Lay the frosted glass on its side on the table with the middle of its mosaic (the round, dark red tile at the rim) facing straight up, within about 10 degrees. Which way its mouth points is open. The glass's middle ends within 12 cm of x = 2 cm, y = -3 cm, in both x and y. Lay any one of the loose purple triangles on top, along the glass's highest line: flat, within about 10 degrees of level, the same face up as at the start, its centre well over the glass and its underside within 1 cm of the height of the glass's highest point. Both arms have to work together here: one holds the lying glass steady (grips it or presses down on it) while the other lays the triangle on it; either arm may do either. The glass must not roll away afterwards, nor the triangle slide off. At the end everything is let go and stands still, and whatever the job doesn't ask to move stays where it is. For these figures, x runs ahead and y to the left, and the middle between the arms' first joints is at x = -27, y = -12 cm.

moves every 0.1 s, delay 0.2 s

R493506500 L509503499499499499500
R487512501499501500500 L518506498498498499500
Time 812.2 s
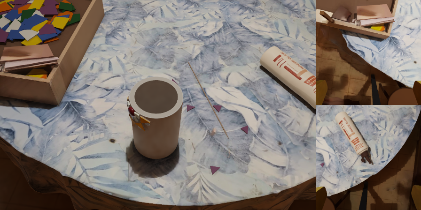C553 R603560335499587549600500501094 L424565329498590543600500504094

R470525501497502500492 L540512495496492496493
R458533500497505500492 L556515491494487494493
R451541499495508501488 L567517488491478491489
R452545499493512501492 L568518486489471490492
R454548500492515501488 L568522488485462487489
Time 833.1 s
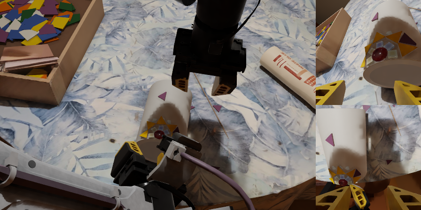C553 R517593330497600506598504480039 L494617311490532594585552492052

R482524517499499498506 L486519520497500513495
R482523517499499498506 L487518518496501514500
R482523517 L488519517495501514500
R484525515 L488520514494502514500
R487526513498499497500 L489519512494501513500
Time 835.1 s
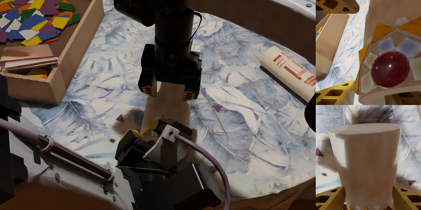C553 R506609339501600503598500481051 L490623323487533593580559490028

L500499500500500500495
R501502500 L500499500500500500495
R501501500
hold
hold
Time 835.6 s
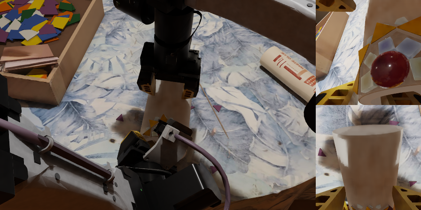C553 R505609340500600504598500481051 L490623323487533593580559490020

hold
L500499500500500499495
L500499500500500499495
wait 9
L500499500501500500495
L500500500501500500495
L500500500500500501495
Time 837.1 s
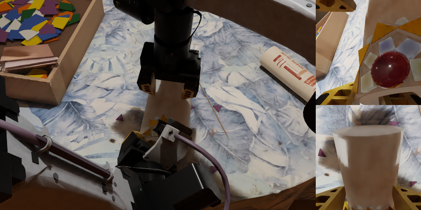C553 R505609340500600504598501481051 L491623323487533593581558490016

L498502499500500502495
L499502499500500502495
L499502499500500502495
L499503499500500502508
L499503499
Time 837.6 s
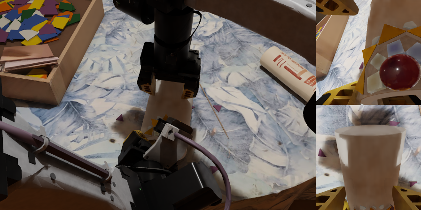C553 R505609340500600504598501481051 L491622323488533594582557491014

L499503499
L499503500
L499503500
L499503500
L499503499
L499503500
L499503500
L500503500
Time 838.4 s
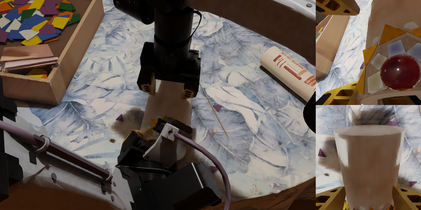C553 R505609340500600504598501481051 L490622323487532594581558492013

L500503499
L501503499
L500503499
R497499500501499502500 L500503499
R493497501501497503500 L500503499
R488496501503489507500 L500503499
R482494501505481511500 L500503499
R480495498506471514500 L500503499
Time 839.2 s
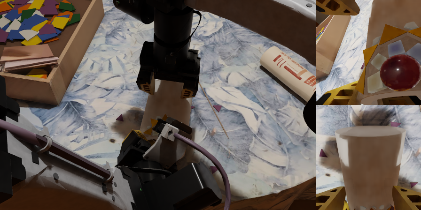C553 R504609341497600506598504483051 L490622323486531594581558492013

R481488493508464515500 L500503499
R480487493511459514500 L500503500
R482490491511456511500 L500503500
R483492490512455507495 L501503499
R482493490513454504495 L501503499
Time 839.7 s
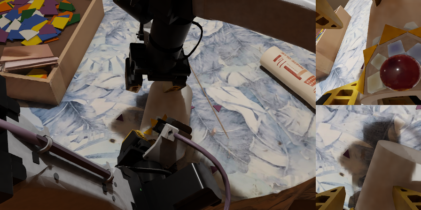C553 R495611345477596514595520523051 L490622323486531594581558493014

R481494490513453501495 L501503499
R479496492514452499500 L501502500
R474503493513452497500 L500502500
R473513491512451494500 L501502499
R473526491509455491500 L501503499
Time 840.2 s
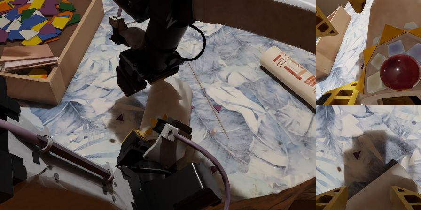C553 R490610347469594515574514566045 L490622323486531594581558493014

R473532492508459490500 L501502499
R477532494505471493500 L501502500
R482531494503481495500 L501502500
R488524494502489497500 L501502500
R491519494501493499500 L501502499
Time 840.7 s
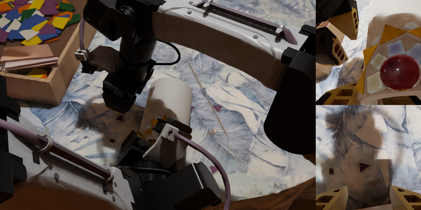C553 R480624346475596508536501593045 L490622323486531594581558493014

R492512494501495500500 L501502499
R495511491500496499500 L501502500
R497511489499497498500 L501502500
R497510489498497498500 L501502499
R496507489498497499500 L501502499
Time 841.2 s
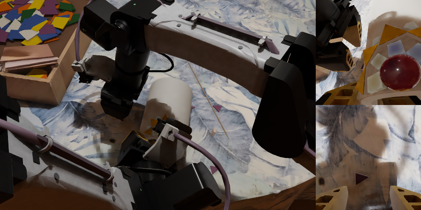C553 R479628348475596510533499594045 L490622323486531594581558493014

R496506489498497499500
R496505490499497499500
R496504490499497500500
R497504491499497499500
R499503494
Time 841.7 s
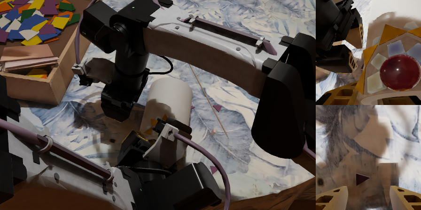C553 R479629347476597509532499595045 L490622323486531594581558493014

R499500498 L501502500
R499499500
hold
L501502499
R499498501 L501502499
hold
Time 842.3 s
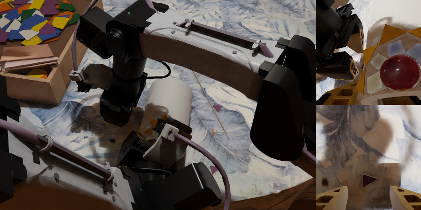C553 R478630345477597508530499595045 L490622323486531594581558493014

hold
hold
hold
hold
hold
